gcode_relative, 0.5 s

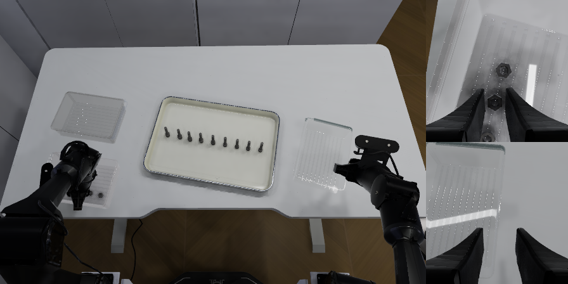R 279 -356 121, 56 -12 -82, -21 -98 0, 29. L 248 383 19, -5 42 -91, 99 14 1, 19. Camera -14 -14 869, 44 2 -90, 1 -100 -2

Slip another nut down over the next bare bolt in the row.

T1 G91 G1 X0.0 Y0.0 Z0.0 A0.0 B0.0 C0.0 S29.7
T2 G91 G1 X-0.4 Y0.6 Z0.1 A-0.4 B-0.2 C0.6 S0.0
